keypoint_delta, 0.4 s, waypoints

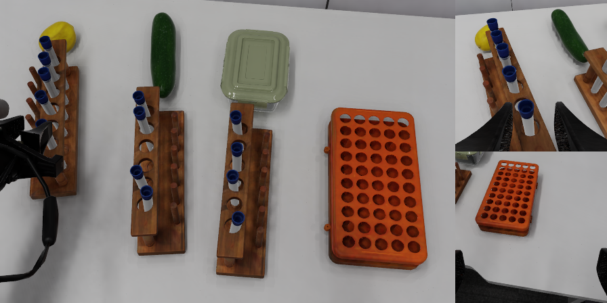R 275 508 67, -3 57 82, 100 -4 6, 100. L -252 587 361, 19 55 82, 97 0 -23, 30. Camera 739, 0 87 49, 100 0 0

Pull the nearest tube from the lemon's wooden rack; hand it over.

L496520512501496503491501499
